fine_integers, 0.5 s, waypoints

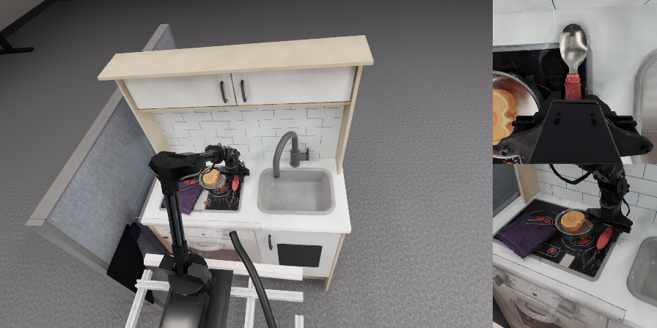R 354 -47 24, 17 -1 -99, -2 -100 0, 32. Camera -192 -258 764, 62 19 -76, 14 -98 -13
35431,-4735,2399,31263,-274,2619,3230

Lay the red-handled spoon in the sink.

35361,-4716,2264,31286,-273,2493,0
